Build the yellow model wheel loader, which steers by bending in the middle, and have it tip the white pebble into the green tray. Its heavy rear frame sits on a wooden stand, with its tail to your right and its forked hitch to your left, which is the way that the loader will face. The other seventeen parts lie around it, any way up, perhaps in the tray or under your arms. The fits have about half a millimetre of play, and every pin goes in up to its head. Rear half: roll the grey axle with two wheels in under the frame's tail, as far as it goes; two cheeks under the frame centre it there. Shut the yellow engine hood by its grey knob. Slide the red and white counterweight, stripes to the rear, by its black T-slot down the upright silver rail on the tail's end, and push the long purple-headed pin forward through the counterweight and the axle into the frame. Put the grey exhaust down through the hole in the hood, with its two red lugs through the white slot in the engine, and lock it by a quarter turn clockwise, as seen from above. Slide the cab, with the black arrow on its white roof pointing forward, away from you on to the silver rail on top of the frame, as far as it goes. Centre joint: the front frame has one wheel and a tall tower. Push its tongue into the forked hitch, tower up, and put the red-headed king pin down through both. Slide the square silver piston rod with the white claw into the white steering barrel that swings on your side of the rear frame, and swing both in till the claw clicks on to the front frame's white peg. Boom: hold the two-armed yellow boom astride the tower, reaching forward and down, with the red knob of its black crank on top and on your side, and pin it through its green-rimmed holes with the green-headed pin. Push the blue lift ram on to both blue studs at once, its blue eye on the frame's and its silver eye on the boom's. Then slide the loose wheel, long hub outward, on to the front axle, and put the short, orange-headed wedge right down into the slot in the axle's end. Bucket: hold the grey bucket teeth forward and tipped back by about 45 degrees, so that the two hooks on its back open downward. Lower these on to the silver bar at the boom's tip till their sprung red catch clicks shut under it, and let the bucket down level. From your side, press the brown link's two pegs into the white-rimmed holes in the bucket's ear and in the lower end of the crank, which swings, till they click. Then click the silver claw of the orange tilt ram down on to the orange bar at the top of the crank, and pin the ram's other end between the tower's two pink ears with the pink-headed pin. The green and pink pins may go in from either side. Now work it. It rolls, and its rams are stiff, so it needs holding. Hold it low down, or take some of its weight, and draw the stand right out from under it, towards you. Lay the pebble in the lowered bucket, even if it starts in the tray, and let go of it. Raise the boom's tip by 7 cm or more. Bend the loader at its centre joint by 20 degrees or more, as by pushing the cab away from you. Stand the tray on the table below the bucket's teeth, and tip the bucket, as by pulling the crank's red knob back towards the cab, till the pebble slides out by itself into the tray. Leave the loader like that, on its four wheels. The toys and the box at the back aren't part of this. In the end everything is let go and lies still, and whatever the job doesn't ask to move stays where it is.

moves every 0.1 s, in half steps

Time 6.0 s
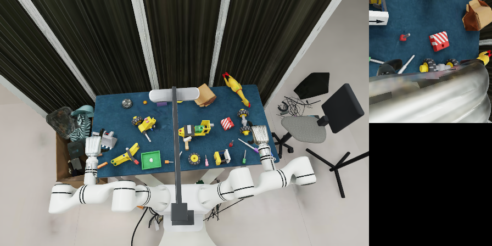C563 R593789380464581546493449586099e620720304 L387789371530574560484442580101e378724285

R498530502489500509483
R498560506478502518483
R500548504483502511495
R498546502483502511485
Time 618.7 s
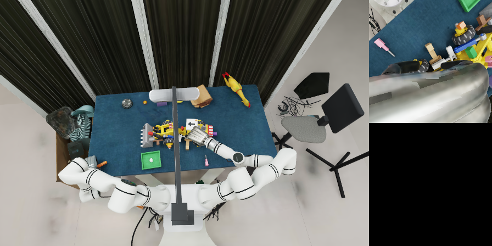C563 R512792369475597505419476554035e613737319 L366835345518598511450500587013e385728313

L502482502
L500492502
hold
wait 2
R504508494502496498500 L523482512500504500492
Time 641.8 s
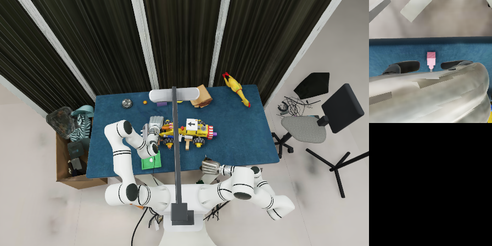C563 R536830345498592539400501494035e603761274 L466809397532595505493497600013e433707348

L498508498
hold
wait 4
L500508498498500498492
L498512496498500496492
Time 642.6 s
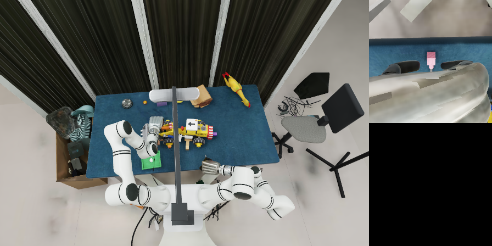C563 R536830345498592539400501494035e603761274 L466809398533594505493497600013e432708348

L500512494
L501510492
L501510492
L501508490
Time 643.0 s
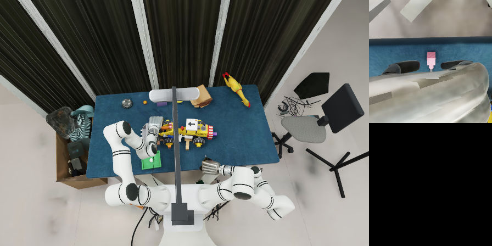C563 R536830345498592539400501494035e603761274 L466810398534594506492496600013e432709348

L501508490
L501508490
L503508492
L503508492
L501508490
L501508490
L503508490
L501514490496500498492
L501518488
L501518486
L501516486
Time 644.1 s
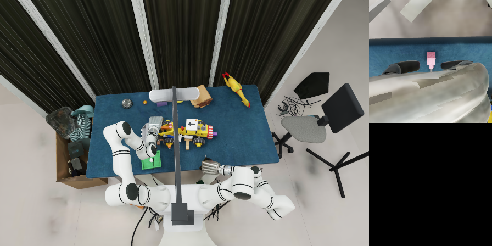C563 R536830345498592539400501494035e603761274 L465810398535594507492495600013e431710348

L503514486
L503514486
L503514486
L503514486
L503514486
L503514486
L503514486
L503514486
L503504488
L505494492
L504496494
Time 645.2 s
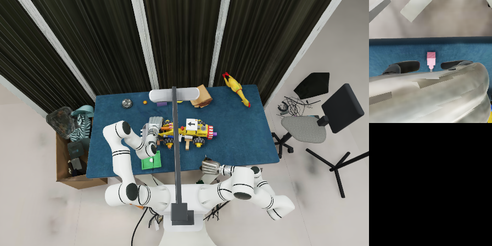C563 R536830345498592539400501494035e603761274 L466810398535594505492498600013e431709348

L504498498
hold
hold
hold
hold
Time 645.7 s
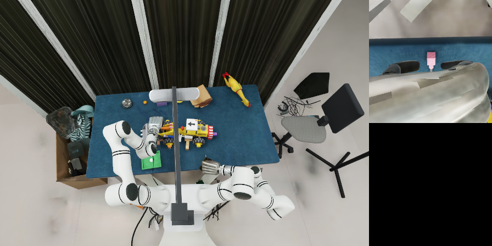C563 R536830345498592539400501494035e603761274 L466810397535594505492498600013e432708348

L502498498500500504492
L502494498499500510492
L502494500499500508492
hold
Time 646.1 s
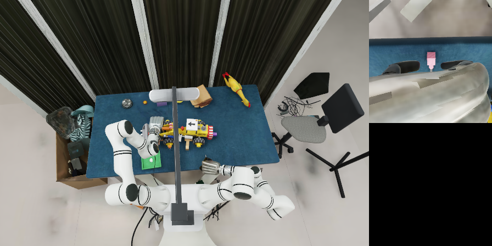C563 R536830345498592539400501494035e603761274 L466809397530595504492499600013e434707348

hold
hold
hold
hold
L500496502503500492492
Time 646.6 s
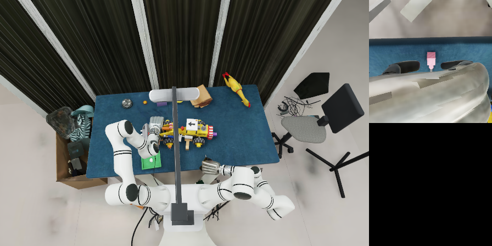C563 R536830345498592539400501494035e603761274 L466809397531595504492499600013e433707348

L500494502503500484492
L498492502503500482492
L496494500503500482492
L494494500501500482492
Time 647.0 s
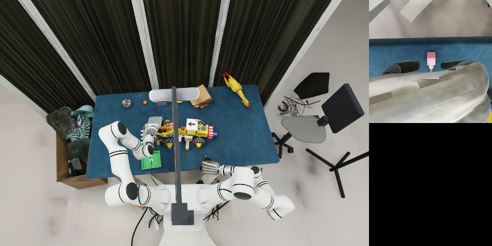C563 R536830345498592539400501494035e603761274 L467808397544590506492497600013e426708347

L494494501501500482492
L494498501501500490492
L494502500
L494500500
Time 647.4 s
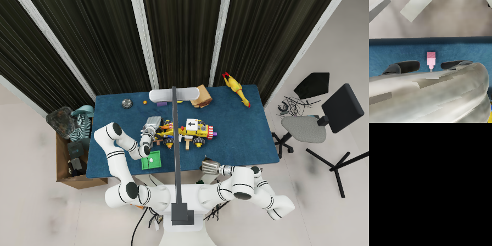C563 R536830345498592539400501494035e603761274 L467807397549587506492497600013e422709346

L494500500
L494502500
L496502500
L496502500
L496502500
L494502500
L494502500
L496502500
L496502500
L496502500
L496502500
L496502500
L496502500
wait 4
L500498500500500496492
L500496500501500490492
L500494500501500488492
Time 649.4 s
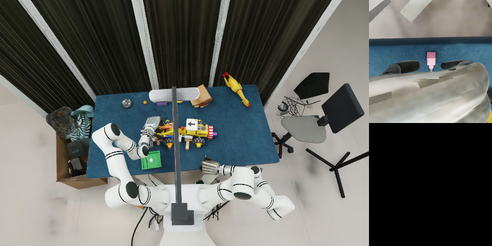C563 R536830345498592539400501494035e603761274 L466807397553584507492497600013e419710345

L500494500501500490492
L502494500501500490492
L502492502503500488492
L502492502501500488492
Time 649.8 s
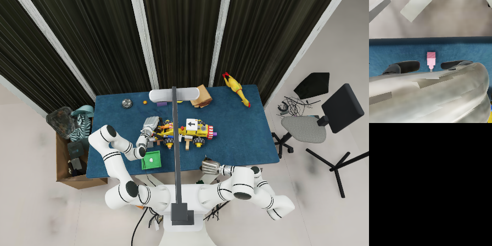C563 R536830345498592539400501494035e603761274 L466806397560580507491497600013e415712344

L504492500501500488492
L504494500501500492492
L504498500
L504498500
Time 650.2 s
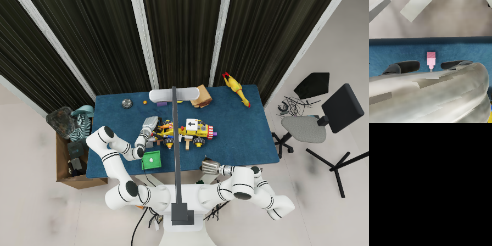C563 R536830345498592539400501494035e603761274 L466805397563578508491497600013e414712343

L504498500
L504498500
L504498500
L504498500
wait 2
L502502500500502506492
L502506500499502514492
L502508500499500518492
L502508498499500516492
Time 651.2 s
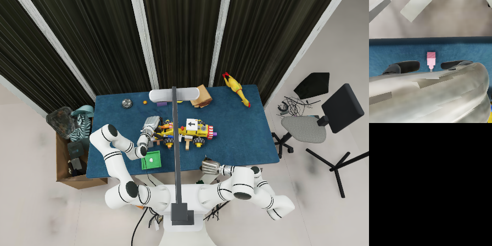C563 R536830345498592539400501494035e603761274 L466806398555583507492497600013e418711345

L500506498499500516492
L500508498499502516492
L500504500499500510492
hold
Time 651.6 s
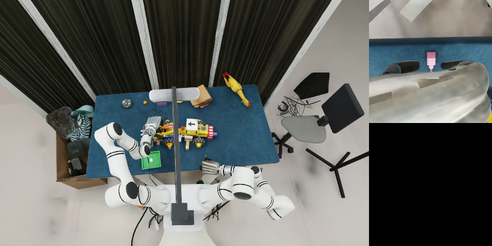C563 R536830345498592539400501494035e603761274 L467807397548587506492498600013e423709346

hold
hold
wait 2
L500500500500500500518
L500500500500500500518
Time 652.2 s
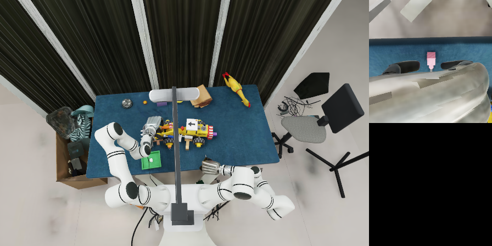C563 R536830345498592539400501494035e603761274 L467807397548587506492497600015e423709346

L500500500500500500512
hold
hold
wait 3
L500484500
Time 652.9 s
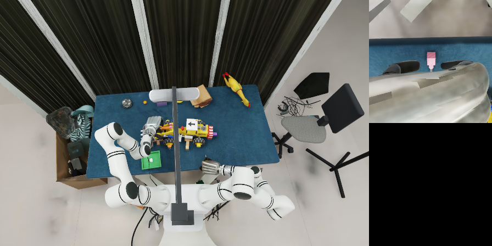C563 R536830345498592539400501494035e603761274 L467807397548587506492498600018e423708346

L500468500
L487462507
L477464510
L464474517
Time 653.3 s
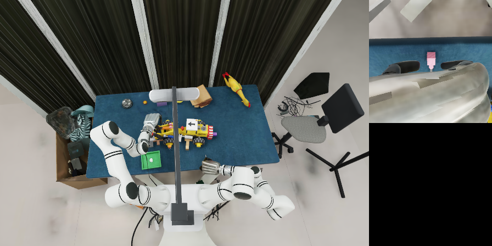C563 R536830345498592539400501494035e603761274 L464800399548587506492497600018e420702344

L462486517
L462494517
L479496510
L481496506500500500496
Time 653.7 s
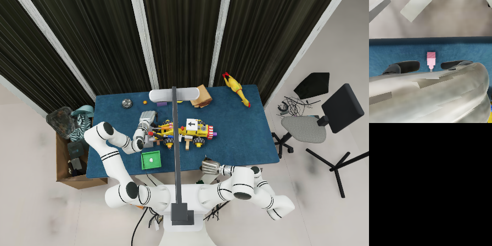C563 R536830345498592539400501494035e603761274 L459798402548587506492498600018e416699342

L481496506
L479496510
L483498509
L483498507
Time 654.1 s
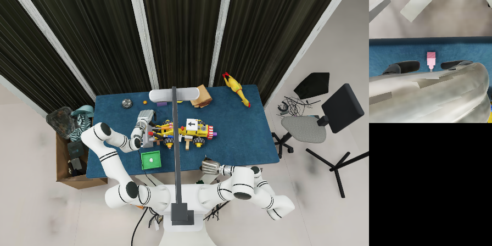C563 R536830345498592539400501494035e603761274 L456798403549587506492498600018e414698340

L481498506
L483496507
L488498505
L492500503
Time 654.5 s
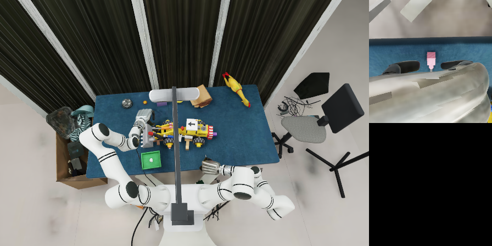C563 R536830345498592539400501494035e603761274 L454797404549587506492497600018e413698340

L496500500
hold
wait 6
L515504493495502514505
L529506486492504527505
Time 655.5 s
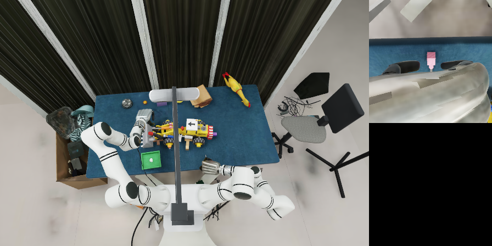C563 R536830345498592539400501494035e603761274 L454798403542591504493499600018e418696341

L546506482489504531506
L544508480489502531506
L544512482492502525507
L539516485492502521506
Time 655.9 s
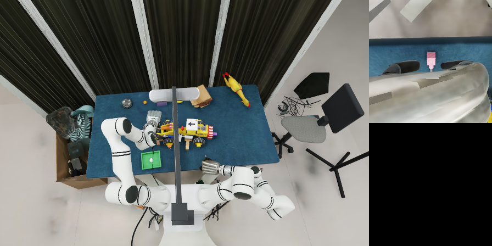C563 R536830345498592539400501494035e603761274 L462800399521598496495505600021e437691344

L523510492495500512505
L520514496
L516520495
L514516495
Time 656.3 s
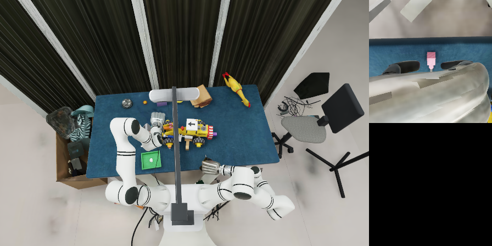C563 R536830345498592539400501494035e603761274 L466803398518598495495506600022e444693345

L512514497
L510514499
L510514497
L506512500
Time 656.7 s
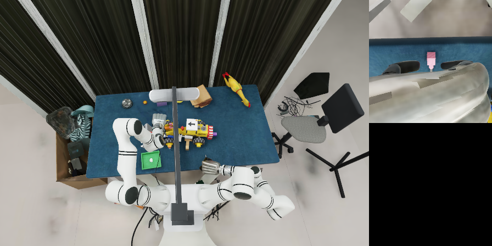C563 R536830345498592539400501494035e603761274 L467805397518598495495506600022e446695346

L504514500
L502514500
L502514500
L502508502
